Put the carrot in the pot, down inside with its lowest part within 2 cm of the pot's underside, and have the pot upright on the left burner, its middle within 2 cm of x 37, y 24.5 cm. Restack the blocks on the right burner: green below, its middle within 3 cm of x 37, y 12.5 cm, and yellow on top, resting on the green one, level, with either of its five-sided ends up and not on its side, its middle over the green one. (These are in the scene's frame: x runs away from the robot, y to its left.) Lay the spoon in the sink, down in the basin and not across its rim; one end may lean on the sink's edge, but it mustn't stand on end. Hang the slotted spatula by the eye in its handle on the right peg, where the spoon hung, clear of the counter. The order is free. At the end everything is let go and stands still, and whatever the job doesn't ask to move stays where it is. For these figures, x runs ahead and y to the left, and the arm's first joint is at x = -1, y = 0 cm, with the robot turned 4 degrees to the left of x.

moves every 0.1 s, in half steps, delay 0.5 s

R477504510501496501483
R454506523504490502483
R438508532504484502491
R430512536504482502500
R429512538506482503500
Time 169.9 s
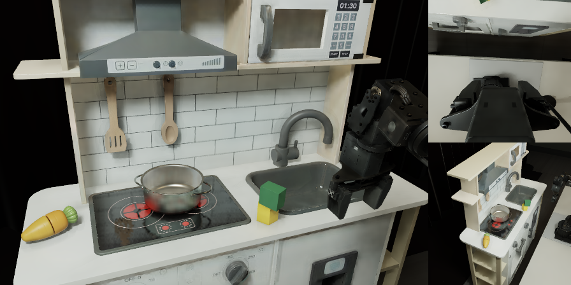C523 R547565357496599511408501461051

R455508525504488502500
R455508525503490500500
R440508532506488503500
R429510535506484503500
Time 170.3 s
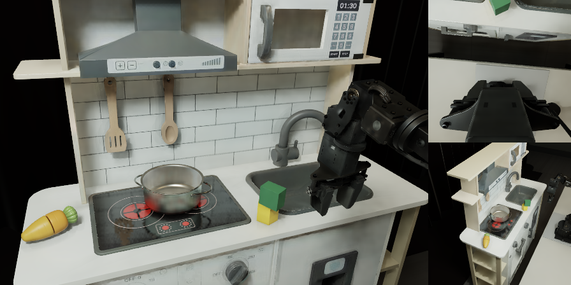C523 R537566362493599511411499455035

R451508526503490500500
R449510524503490500500
R438510532506488503500
R429512535506484503500
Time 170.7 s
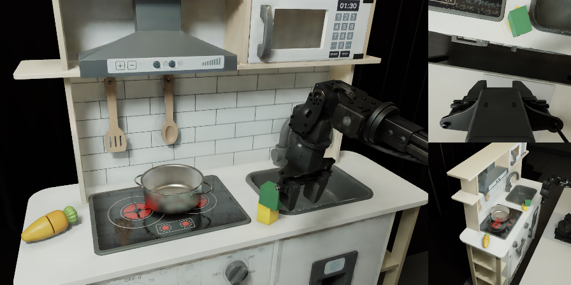C523 R527568367490599512414498449035

R451510523504490502500
R449510524504490502500
R436510531506488503500
R428514533506486503500
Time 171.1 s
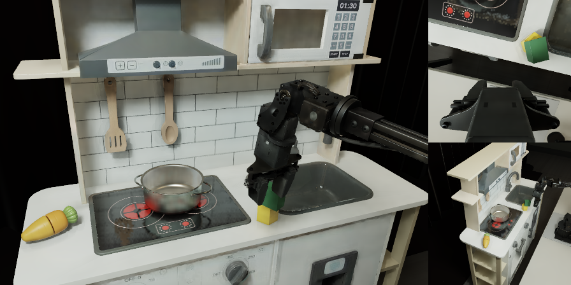C523 R516569372488598513418497443035

R451514523504490502500
R449512524504488502500
R435512529506486503500
R426514532504486504500
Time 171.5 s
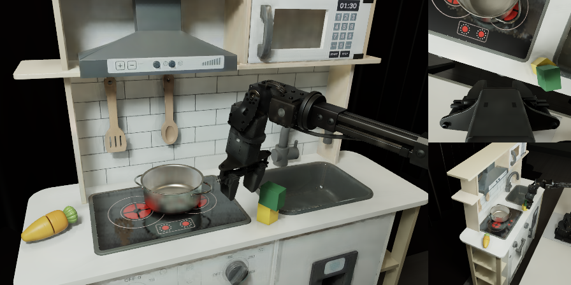C523 R505570377485598514422497438035

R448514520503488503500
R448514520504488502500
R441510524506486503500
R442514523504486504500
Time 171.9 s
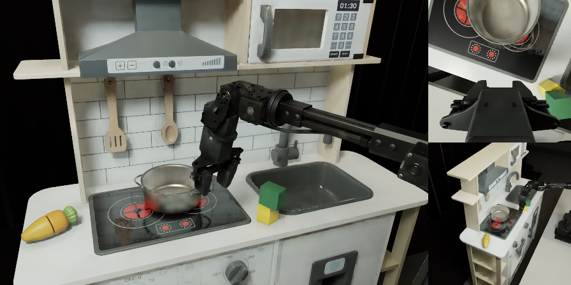C523 R495571383482597516425497434035

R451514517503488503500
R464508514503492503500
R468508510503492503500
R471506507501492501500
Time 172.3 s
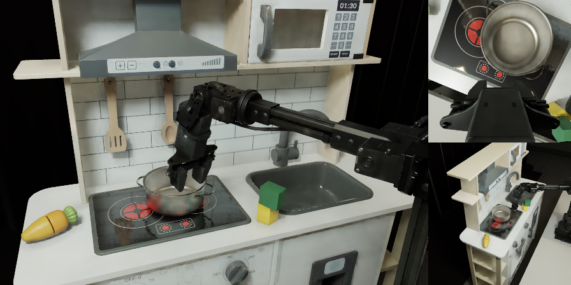C523 R485573388480597517429497430035

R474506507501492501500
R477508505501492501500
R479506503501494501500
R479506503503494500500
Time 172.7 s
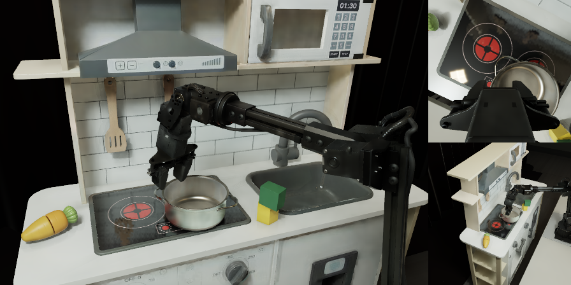C523 R479574391478596516432497427035

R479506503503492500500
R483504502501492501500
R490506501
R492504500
